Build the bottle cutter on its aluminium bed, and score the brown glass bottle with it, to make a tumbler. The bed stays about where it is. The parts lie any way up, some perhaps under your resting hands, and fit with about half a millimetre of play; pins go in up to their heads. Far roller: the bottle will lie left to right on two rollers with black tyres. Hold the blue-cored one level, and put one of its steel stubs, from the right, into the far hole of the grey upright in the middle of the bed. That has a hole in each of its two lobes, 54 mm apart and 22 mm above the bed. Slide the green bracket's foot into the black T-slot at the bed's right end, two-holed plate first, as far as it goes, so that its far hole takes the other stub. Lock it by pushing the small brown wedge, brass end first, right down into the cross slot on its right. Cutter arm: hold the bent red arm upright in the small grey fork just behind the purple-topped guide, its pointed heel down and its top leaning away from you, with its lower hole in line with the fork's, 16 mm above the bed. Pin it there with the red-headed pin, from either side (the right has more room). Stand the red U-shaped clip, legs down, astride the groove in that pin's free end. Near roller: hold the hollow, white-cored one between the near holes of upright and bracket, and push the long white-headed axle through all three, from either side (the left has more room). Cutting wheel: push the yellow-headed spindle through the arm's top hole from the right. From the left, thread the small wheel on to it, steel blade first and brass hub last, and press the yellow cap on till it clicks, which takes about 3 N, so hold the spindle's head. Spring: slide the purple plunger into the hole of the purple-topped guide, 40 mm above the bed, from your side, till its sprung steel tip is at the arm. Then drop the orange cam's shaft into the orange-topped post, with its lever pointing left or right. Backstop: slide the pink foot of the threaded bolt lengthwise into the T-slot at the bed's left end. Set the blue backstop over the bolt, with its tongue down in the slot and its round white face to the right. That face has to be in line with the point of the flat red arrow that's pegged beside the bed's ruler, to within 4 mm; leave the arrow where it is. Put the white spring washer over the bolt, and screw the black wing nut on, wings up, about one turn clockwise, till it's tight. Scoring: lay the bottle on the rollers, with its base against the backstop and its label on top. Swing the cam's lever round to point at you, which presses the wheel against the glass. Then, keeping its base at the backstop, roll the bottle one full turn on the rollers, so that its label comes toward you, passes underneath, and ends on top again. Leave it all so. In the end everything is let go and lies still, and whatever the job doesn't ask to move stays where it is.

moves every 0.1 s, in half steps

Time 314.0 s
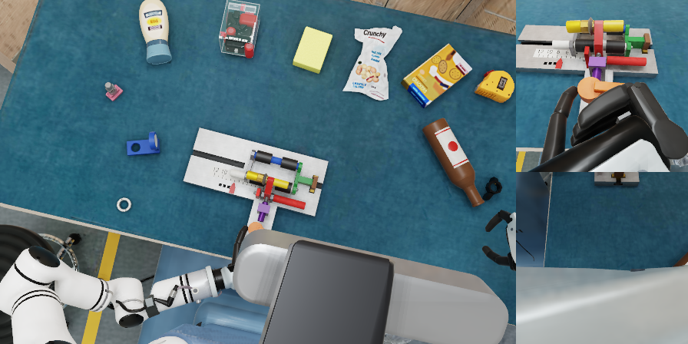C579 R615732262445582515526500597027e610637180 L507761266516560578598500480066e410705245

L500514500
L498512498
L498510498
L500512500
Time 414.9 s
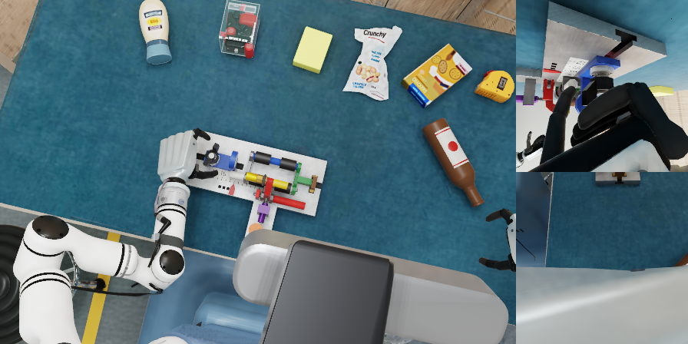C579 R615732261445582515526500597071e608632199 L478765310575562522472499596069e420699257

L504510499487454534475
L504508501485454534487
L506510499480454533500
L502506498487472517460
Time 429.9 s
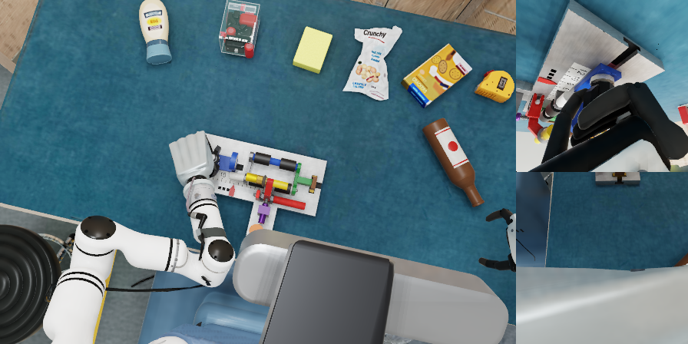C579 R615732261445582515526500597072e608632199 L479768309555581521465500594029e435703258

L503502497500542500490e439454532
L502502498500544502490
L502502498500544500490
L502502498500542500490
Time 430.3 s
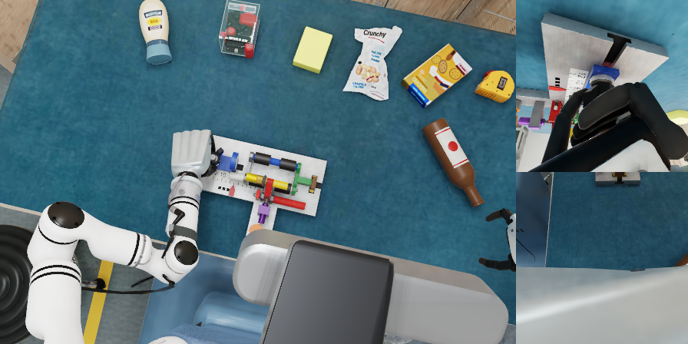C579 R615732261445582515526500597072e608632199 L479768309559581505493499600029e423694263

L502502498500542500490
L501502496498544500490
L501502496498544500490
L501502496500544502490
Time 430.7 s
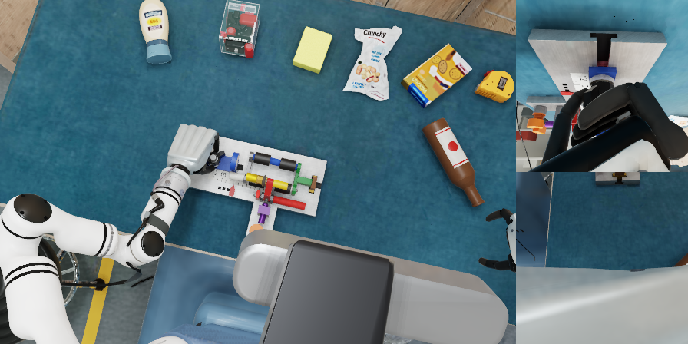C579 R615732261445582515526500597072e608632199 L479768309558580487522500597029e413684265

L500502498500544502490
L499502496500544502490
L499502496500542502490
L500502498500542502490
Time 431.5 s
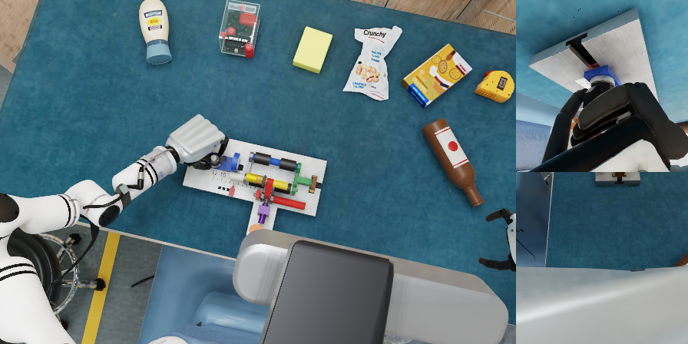C579 R615732261445582515526500597072e608632199 L479768309546579461565500576029e406675264

L496502499505530503490
L496502499505534503490
L496502499505534505490
L498502500505532505490
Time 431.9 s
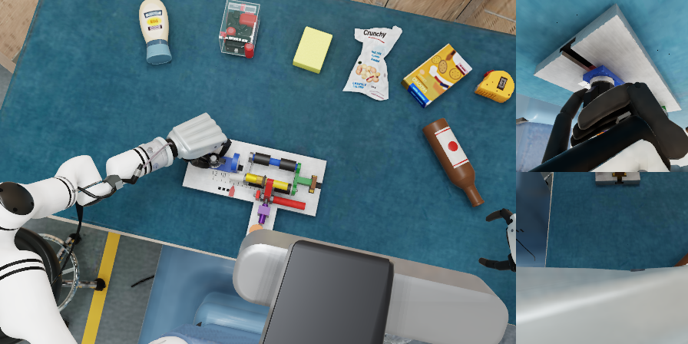C579 R615732261445582515526500597072e608632199 L479769309537580453579500561029e412673268

L498502500503530503490
L496502501504530501490
L496502501504518501490
L498502498502508502490
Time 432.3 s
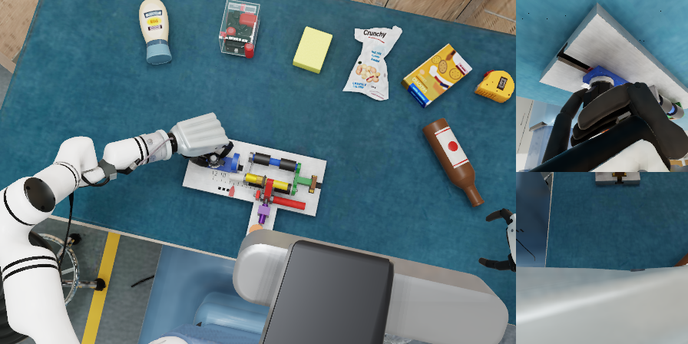C579 R615732261445582515526500597072e608632199 L479769309530581449587499549029e417675270

hold
hold
hold
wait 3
L498502500500488502490
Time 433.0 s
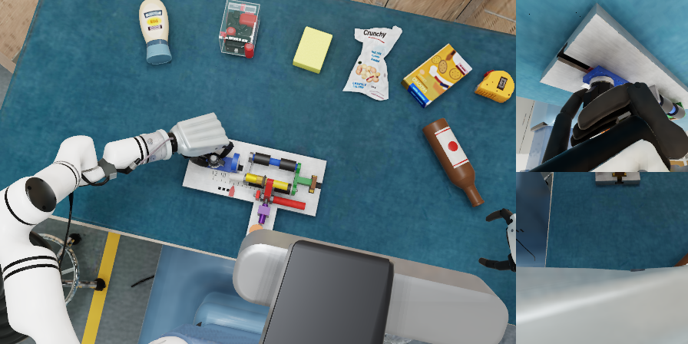C579 R615732261445582515526500597072e608632199 L479769309529581449587499549029e417675270

L498502500500476502490
L496500501496468499490
L496500501496466499490
L496500501498478498490
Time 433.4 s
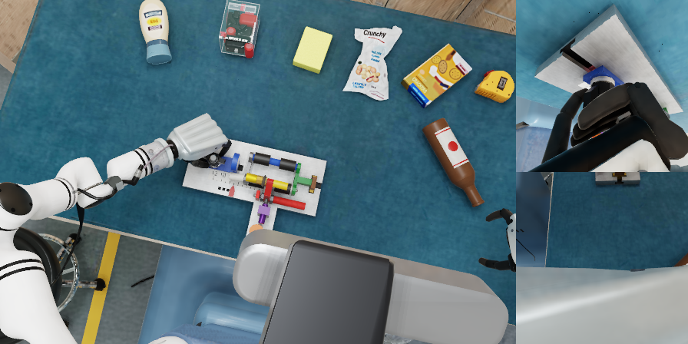C579 R615732261445582515526500597072e608632199 L479769309537582456577499564029e410673267

L496500501496490499490
hold
hold
hold
hold
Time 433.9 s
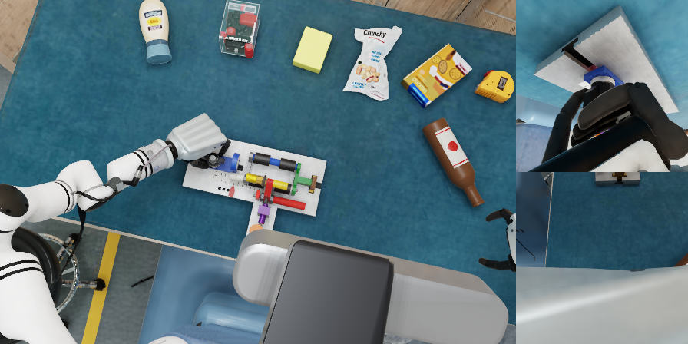C579 R615732261445582515526500597072e608632199 L479769309539581456576499565029e409674266

L498502500500494500490
L496500501500490500490
L496500501498486498490
L496500501498486498490
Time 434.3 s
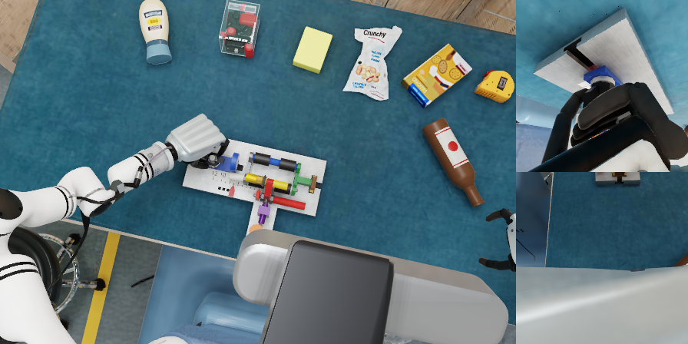C579 R615732261445582515526500597072e608632199 L478769309541582459572499570029e407674265

L496500501498490498490
hold
hold
hold
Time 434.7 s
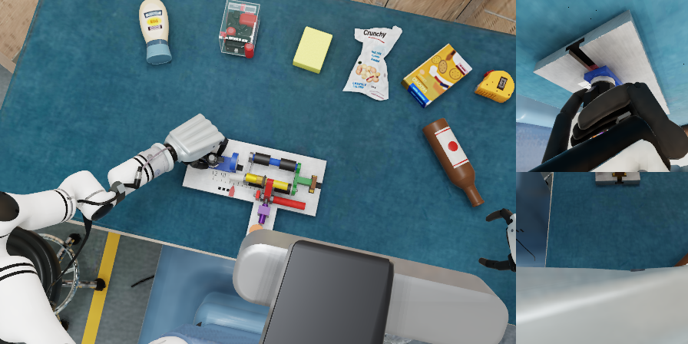C579 R615732261445582515526500597072e608632199 L478769309542581459570500572029e406675264

L498502502500500500526
L500500502500500500526
L500500500500500500521
L503498497500500500507
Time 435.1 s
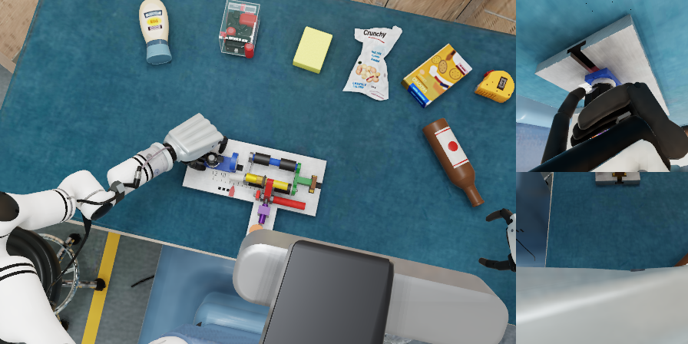C579 R615732261445582515526500597072e608632199 L478769309542581459570500572044e406675264

hold
L504498499
L504498501
L504496501500478498500
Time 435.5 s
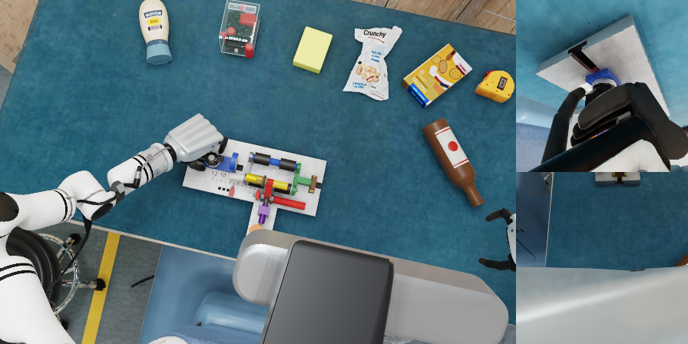C579 R615732261445582515526500597072e608632199 L477769310541583462568500573045e406675264

L504496499500456498500
L512494487492442490500
L509494494494440491500
L505498495496442493500
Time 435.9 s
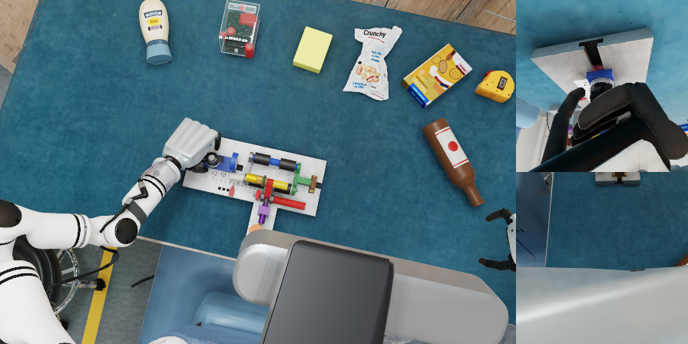C579 R615732261445582515526500597072e608632199 L477768309554582479538499593045e406682261

L505498495499444496500
L507496496499444496500
L510496498499444496500
L508498498500446498500
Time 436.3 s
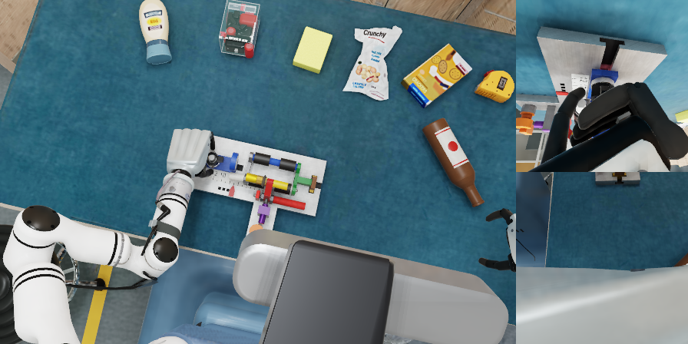C579 R615732261445582515526500597072e608632199 L478768309558581501499500600045e417694260

L506500499500446498500
L504500499500444498500
L504500499500446500500
L504500499500468500460
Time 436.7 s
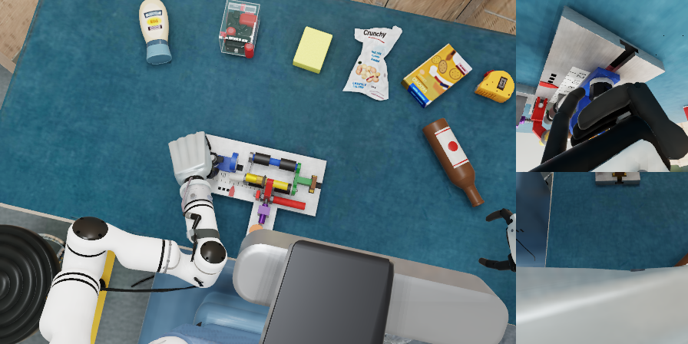C579 R615732261445582515526500597072e608632199 L478769309555581521465500594038e433704257

L503498497500490500460
L500498500502498500474
L500498500502498500474
L500498500500498500474
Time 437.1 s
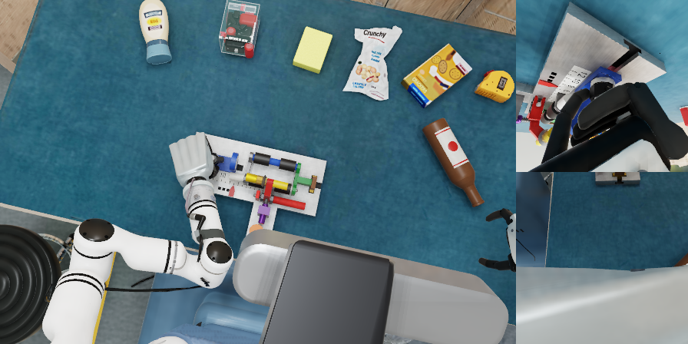C579 R615732261445582515526500597072e608632199 L479769309555581522462500593030e435705257

hold
hold
hold
hold
L498498500502516500490
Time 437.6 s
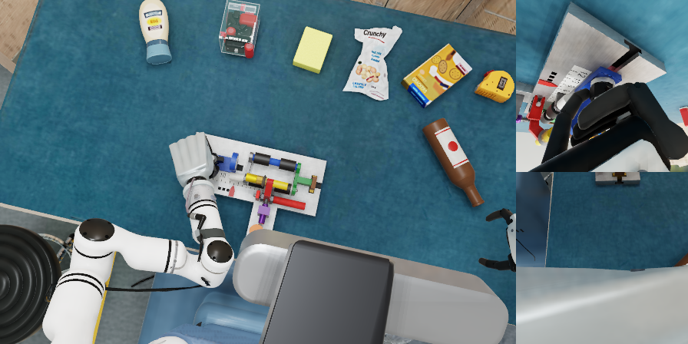C579 R615732261445582515526500597072e608632199 L479769309555581521464500593030e434704257

L498498500502534500490
L498498500502542500490
L500498500500542500490
L500498502500536500490e451456519
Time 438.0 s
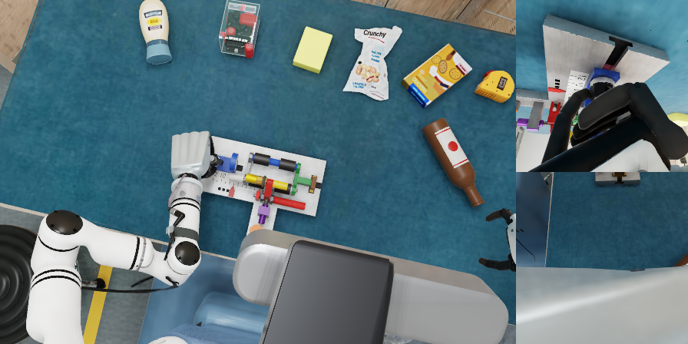C579 R615732261445582515526500597072e608632199 L478769309559581506490500599030e422698260

L500498502502530500490
L500498502502528500490
L500498502500528500490
L500498502500528500490
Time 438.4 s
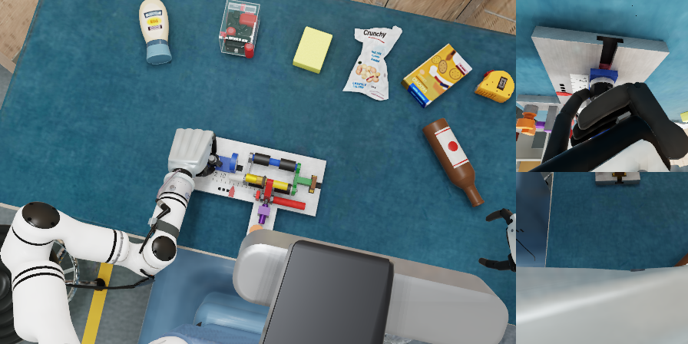C579 R615732261445582515526500597072e608632199 L479769309559581494510500600030e415690262

L500498502502528500490
L500498502502528500490
L500498502502528500490
L500498502500528500490
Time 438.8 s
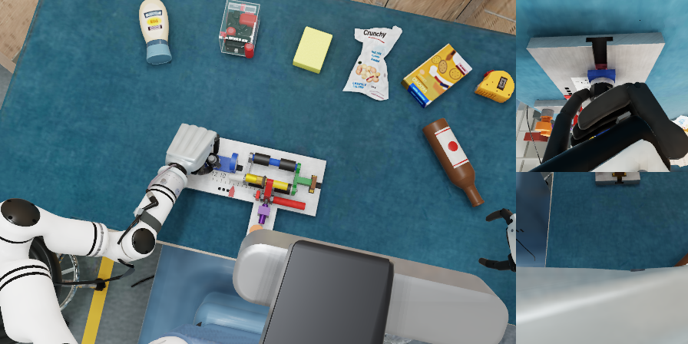C579 R615732261445582515526500597072e608632199 L478769309557580483528500596030e410685263

L500498502500528502490
L500500500500500500490
L500500500500500500490
hold
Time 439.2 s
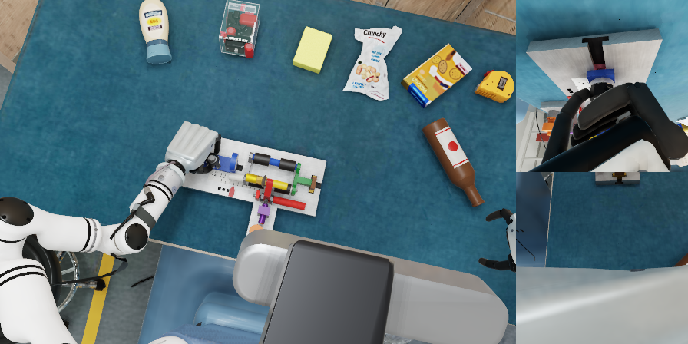C579 R615732261445582515526500597072e608632199 L478769309555581480534500594030e408682263

hold
hold
hold
L500500500500500500540
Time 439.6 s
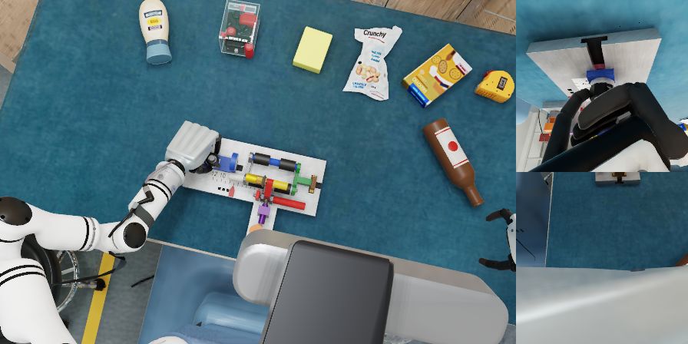C579 R615732261445582515526500597072e608632199 L479769309555581479535500594031e408682263

L500500500500500500540
L500500500500500500540
L500500500500500500521
L500500500500500500513
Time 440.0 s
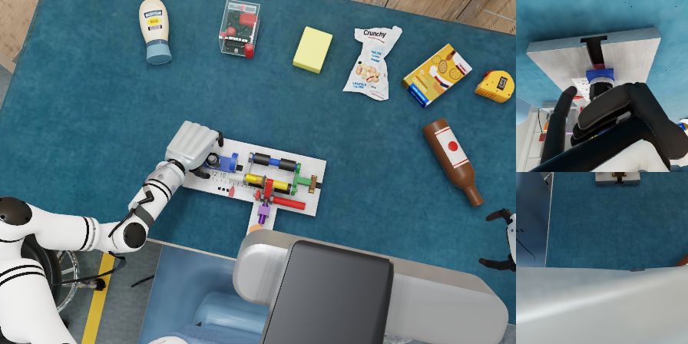C579 R615732261445582515526500597072e608632199 L479769309555581479535500594070e408682263

L500500500500500500507
L500500500500500500505
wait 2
L500492498500478500500
L498482498500454500500
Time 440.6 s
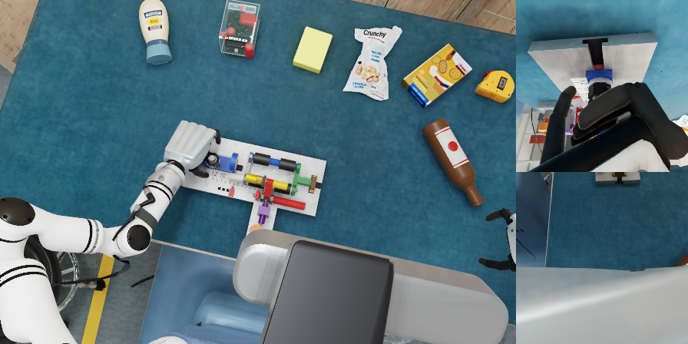C579 R615732261445582515526500597072e608632199 L478768310556581486525499597072e410684263

L505478493497444497500
L505480495500444498500
L503480495500444498500
L505482493498446498500
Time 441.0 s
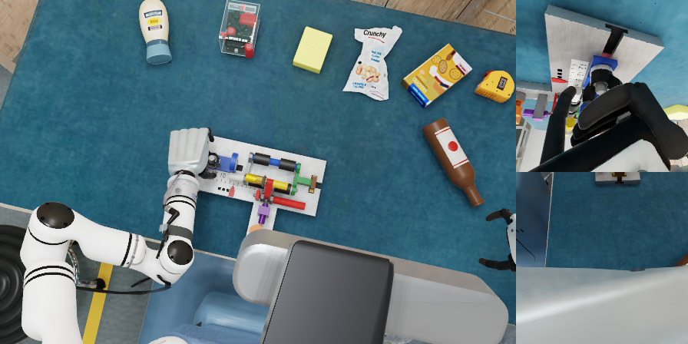C579 R615732261445582515526500597072e608632199 L478763309559581509486500599072e423695262

L501490496498444500500
L503500495500444500500
L503506493498446500500
L503506493498446500500
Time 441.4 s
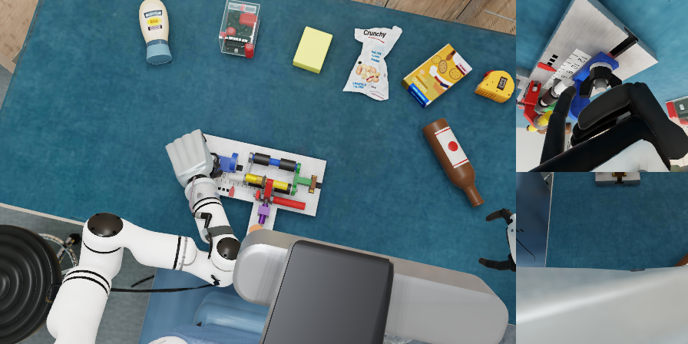C579 R615732261445582515526500597072e608632199 L478763309551580531449500586072e441703259

L503502495498468500500e567496496
L503502493498490500500e526490507
hold
hold
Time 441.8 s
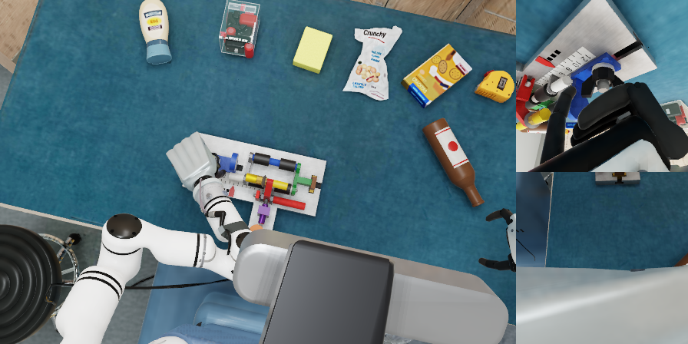C579 R615732261445582515526500597072e608632199 L479763308548581535441500581072e448702259

hold
hold
L500500500500500500460
L500500500500500500460
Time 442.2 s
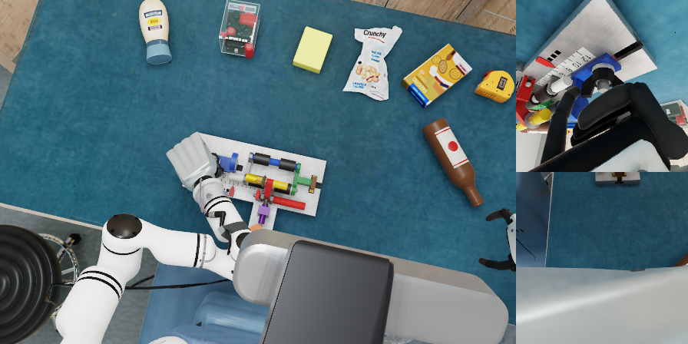C579 R615732261445582515526500597072e608632199 L479763308548581535441500581057e448702259

L500500500500500500460
L500500500500500500460
L500500500500500500460
L500500500500500500460
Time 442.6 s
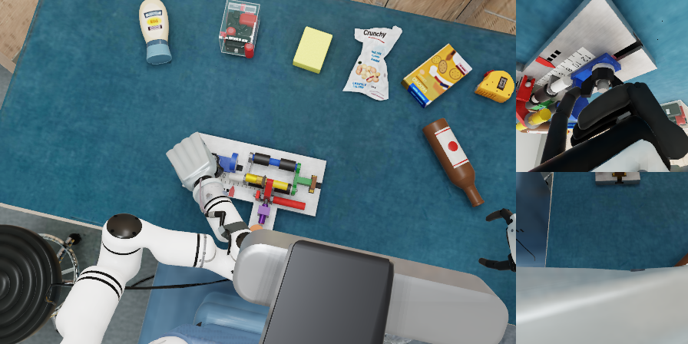C579 R615732261445582515526500597072e608632199 L479763308548581535441500581055e447702259

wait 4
L500500500500512500490
L500500500500522500490
L500502500500528500490
L500502500500528500490e460476523
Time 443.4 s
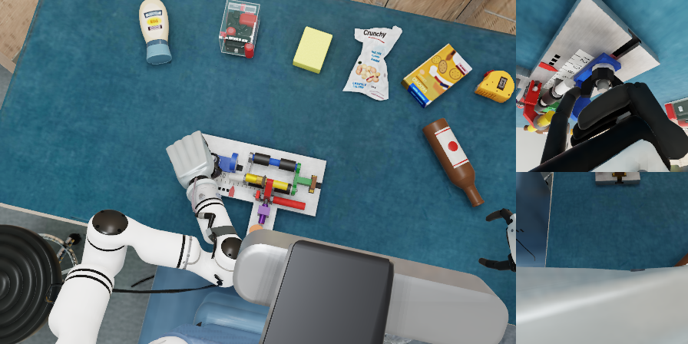C579 R615732261445582515526500597072e608632199 L478763308552580528453500588055e442701260

L500500500500528500490e462470524
L500500500500500500490
L500500500500500500490
hold
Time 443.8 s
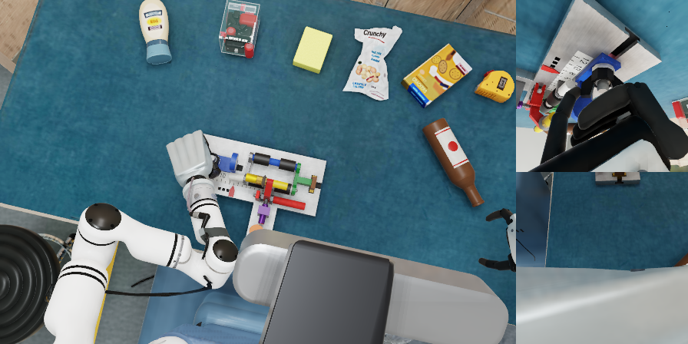C579 R615732261445582515526500597072e608632199 L478763308554581525458500591055e439698263

hold
hold
hold
L500500500500508500490
L500500500500514500490
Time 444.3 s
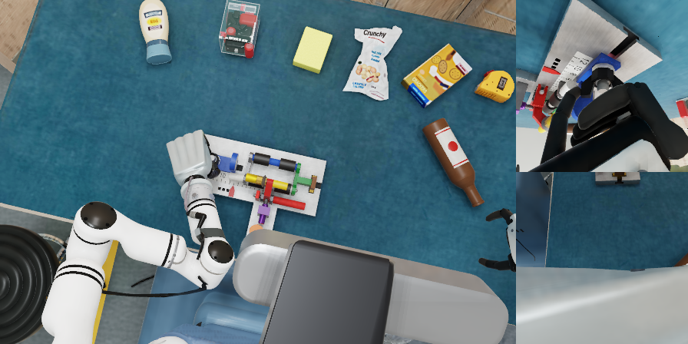C579 R615732261445582515526500597072e608632199 L478763308555581522462500593055e437697263

L500500500500516500490
L500500500500516500490
L500500500500500500490
L500500500500500500490
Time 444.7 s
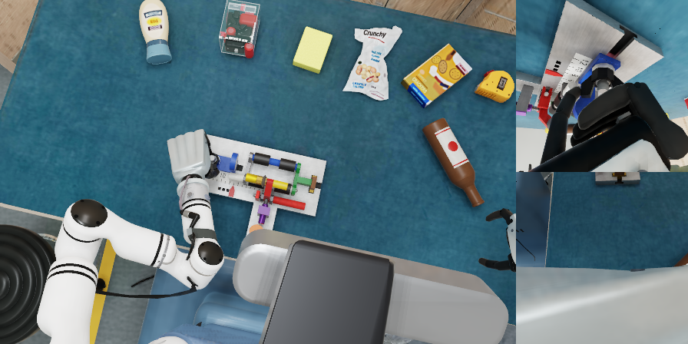C579 R615732261445582515526500597072e608632199 L478763308556581519468500595055e433696264

hold
hold
hold
hold
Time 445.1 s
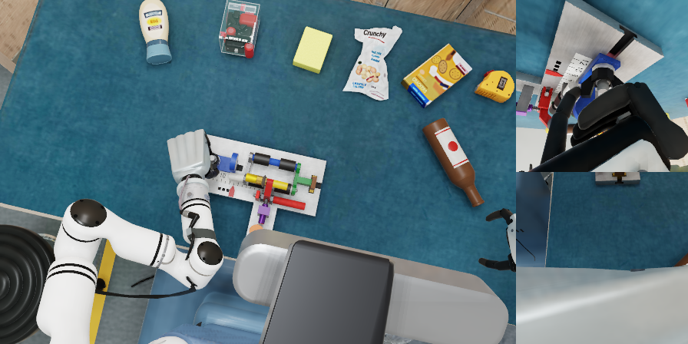C579 R615732261445582515526500597072e608632199 L478763308556581518469500595055e433696264

L500500500500496500525
L500500500500494500525
L500500500500494500520
L502500500500498500506
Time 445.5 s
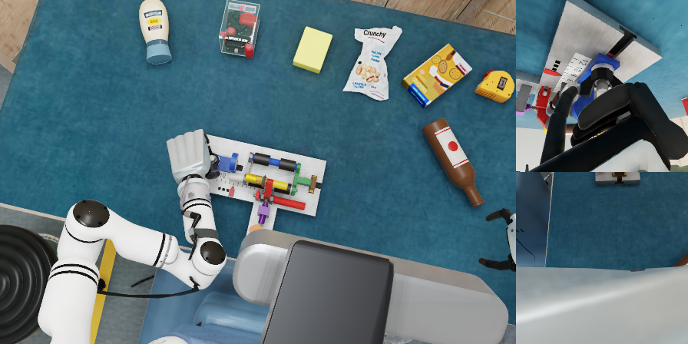C579 R615732261445582515526500597072e608633199 L478763309556581520467500594068e434696264

L502500500500500500505
L500500500500500500505
hold
R506512517500510498463 L500474498
R513526534500520498463 L500446498
